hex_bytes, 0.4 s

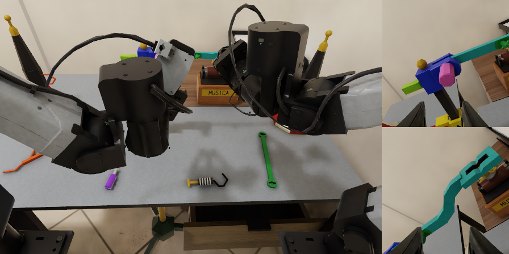R 87 211 462, -18 11 98, 65 76 3, 40. L -63 218 406, -5 -1 100, 90 44 5, 32. Camera 465, 2 66 75, 100 -3 0

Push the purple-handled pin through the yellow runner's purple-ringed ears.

7FF7FE78F8167F07F79478057FF7FE8018027F6AC6
